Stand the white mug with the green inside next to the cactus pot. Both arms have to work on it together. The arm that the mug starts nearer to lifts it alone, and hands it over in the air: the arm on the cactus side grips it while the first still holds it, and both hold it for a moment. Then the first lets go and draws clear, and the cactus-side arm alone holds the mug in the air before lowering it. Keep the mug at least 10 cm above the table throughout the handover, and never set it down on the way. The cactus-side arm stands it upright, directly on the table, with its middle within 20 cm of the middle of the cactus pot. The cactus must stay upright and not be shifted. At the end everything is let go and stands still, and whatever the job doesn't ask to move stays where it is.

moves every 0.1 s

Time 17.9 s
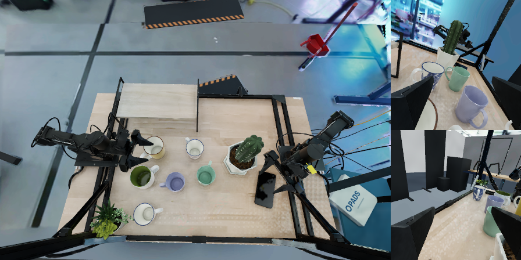C566 R568683276416508446445487583080 L454683309599504491493463407080

L496501498502499504460
L492501496503498507460
L487503493505497512473
L485504491506497514492
L484506491507496515500
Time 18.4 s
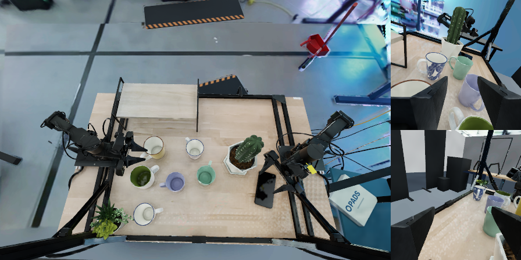C566 R568683276416508446445487583080 L449684306598519494500469405041

L485507493508496515500
L485507492507496515500
L485508492507496516500
L485509492507496515500
L485510493507496515500
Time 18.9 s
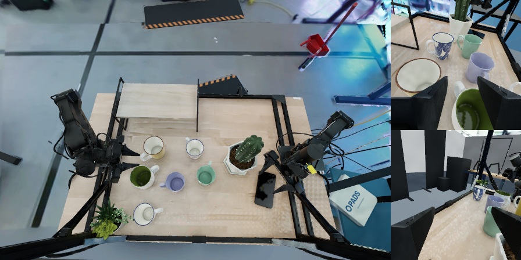C566 R568683276416508446445487583080 L441688301588547505514485402040

L491506496504498509500
L493506496503498508500
L492507496505498509500
L491507495504498509500
L495505498503499506500
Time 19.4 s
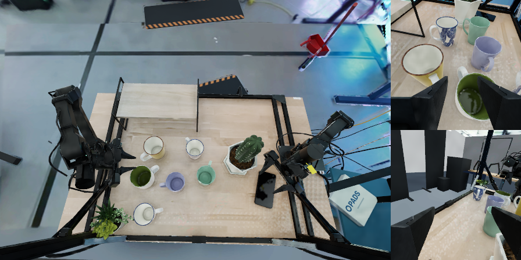C566 R568683276416508446445487583080 L437691299580559511519493402040

L497504497502499505500
L496504497502499505500
L495504498502499504500
L496504499502499504500
L497503499502499504500
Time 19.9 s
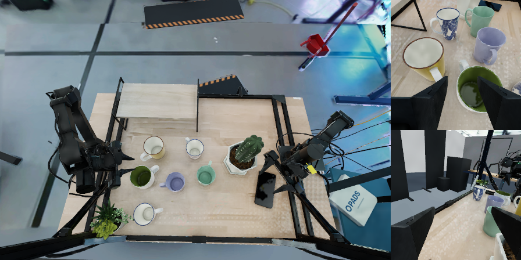C566 R568683276416508446445487583080 L435693298575564515521498402040

L497503498502499504500
L497503498501499504500
L498501499
hold
hold
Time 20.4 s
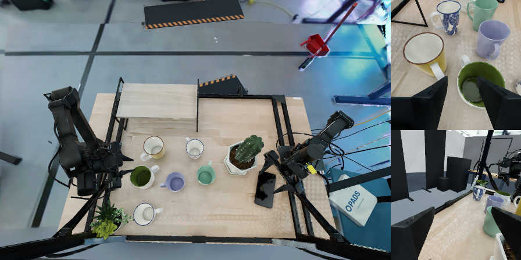C566 R568683276416508446445487583080 L434694297571568518522502403040

hold
hold
L502507500500500500488
L505513501501500500488
L507520502501500500493
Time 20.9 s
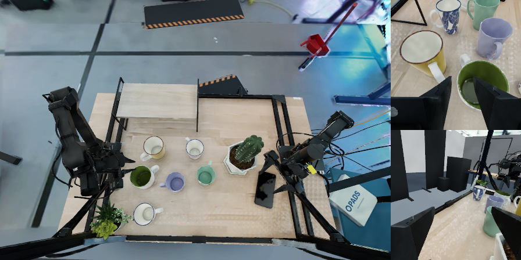C566 R568683276416508446445487583080 L435696297571568518522503403029

L507521503
L506518502
L503509501
L502508501
L503509501
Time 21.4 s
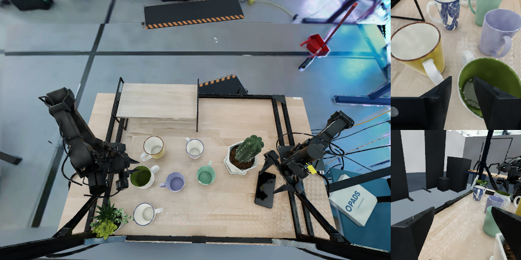C566 R568683276416508446445487583080 L437704298571568518522503403029

L503509501
L502507500
L502506500
L502506501
L502505501
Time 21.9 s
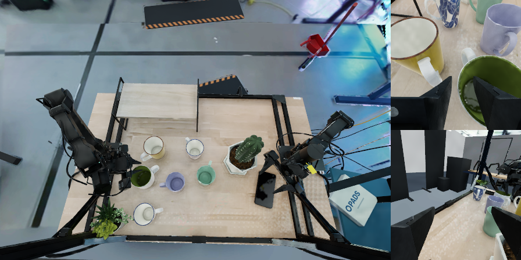C566 R568683276416508446445487583080 L439707299571568518522503403029

L501505501
L501505500
L500504501
hold
hold
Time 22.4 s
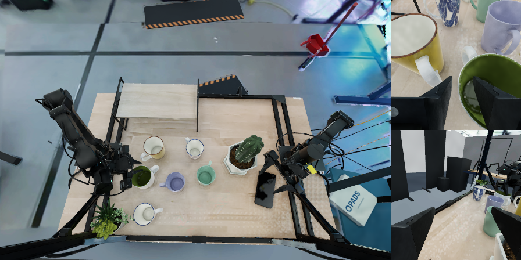C566 R568683276416508446445487583080 L439709299571568518522503403029

hold
hold
L500500500500500500471
L500500500500500500471
L500500500500500500484
L500500500500500500492
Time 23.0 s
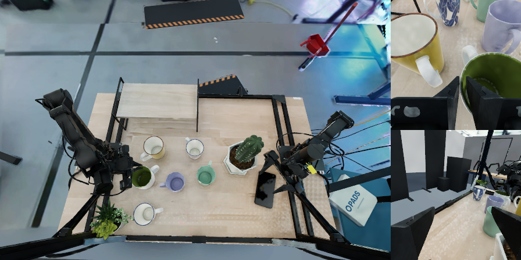C566 R568683276416508446445487583080 L439709299571568518522503403009

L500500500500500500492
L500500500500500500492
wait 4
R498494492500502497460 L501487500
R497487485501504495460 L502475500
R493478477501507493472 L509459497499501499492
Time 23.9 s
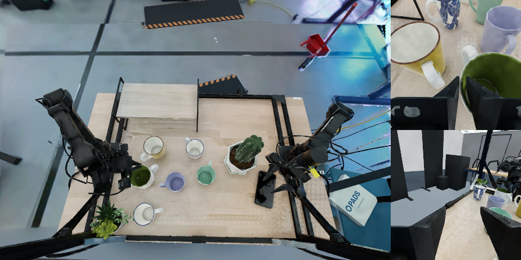C566 R567679272415513449447489584045 L439703299570569519522504402009

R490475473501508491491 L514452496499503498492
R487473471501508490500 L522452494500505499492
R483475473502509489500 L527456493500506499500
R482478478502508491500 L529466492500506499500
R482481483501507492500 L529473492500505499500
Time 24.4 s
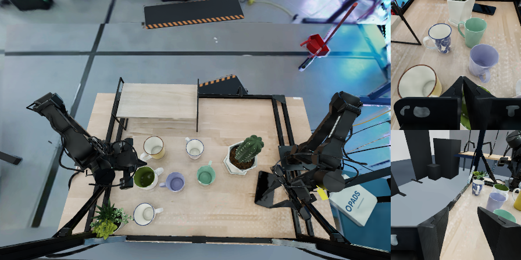C566 R560668259412529461458494591040 L452683296573568512514503401000

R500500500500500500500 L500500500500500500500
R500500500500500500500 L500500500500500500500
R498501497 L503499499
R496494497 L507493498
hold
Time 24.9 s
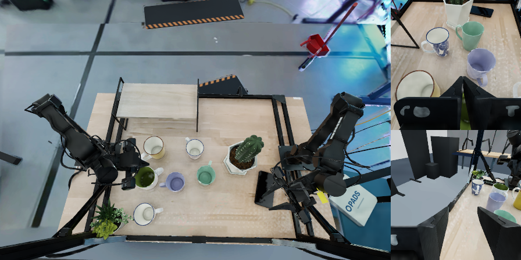C566 R559666258412530462459495591040 L453682295573568511513503401000

hold
hold
L491506501500499500528
L482511502500498500528
L477521504500497501520
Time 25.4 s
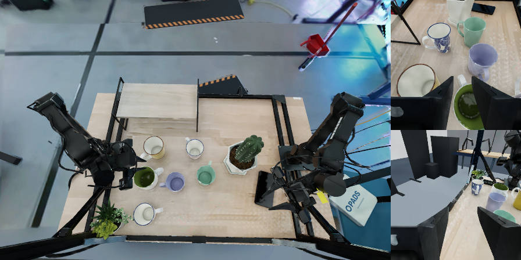C566 R559667258412530463459495591040 L449685296572568513515503401026

L477526504500496501500
L482522503
L489524503500497500500
L493528503
L494528503500498500500
